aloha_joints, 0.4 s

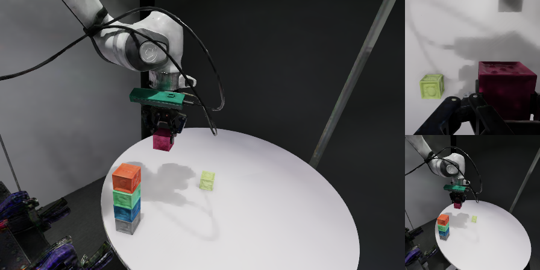R joints -10 10 3 -128 -3 139 -31, 540 -75 241, 1 -3 -100, -44 90 -3, 49. Camera 120 -480 573, 75 47 -46, 59 -80 13
[-0.179, 0.167, 0.048, -2.240, -0.046, 2.429, -0.549, 0.56]

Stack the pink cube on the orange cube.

[-0.222, -0.266, -0.014, -2.637, 0.001, 2.377, -0.715, 0.11]
